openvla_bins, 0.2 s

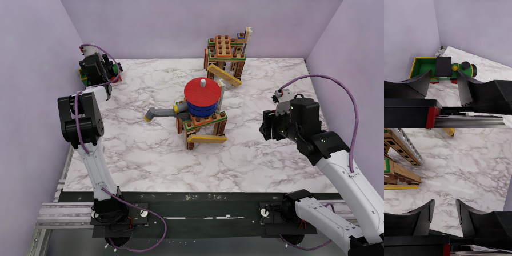R 277 -5 771, -20 -33 92, 96 -23 12, 58. L -429 -274 996, -40 -66 64, 91 -36 21, 65. Camera 848, 0 -48 -88

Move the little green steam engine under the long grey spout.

128 128 128 128 128 128 172 128 128 128 128 128 128 192
